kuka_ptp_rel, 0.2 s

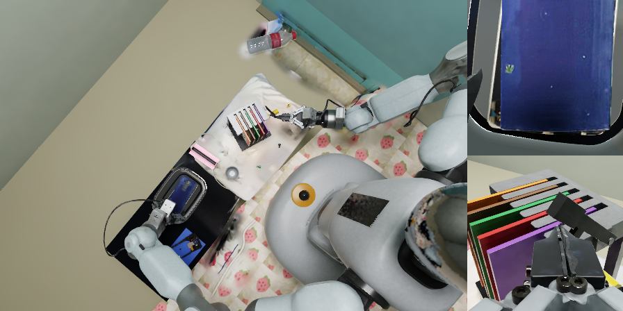R joints -42 19 -52 110 40 33 24, 388 -156 207, 81 54 -22, 55 -83 0, 0. L joints 13 -41 39 -48 -13 -7 60, 496 370 25, 8 -41 -91, -99 -17 -1, 91. Camera 347 147 1286, 7 -8 -99, -78 -63 0

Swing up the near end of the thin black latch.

R: PTP_REL {A1 0.52, A2 -0.56, A3 0.31, A4 0.44, A5 0.85, A6 -0.34, A7 -0.65}
L: GRIP(92.1)
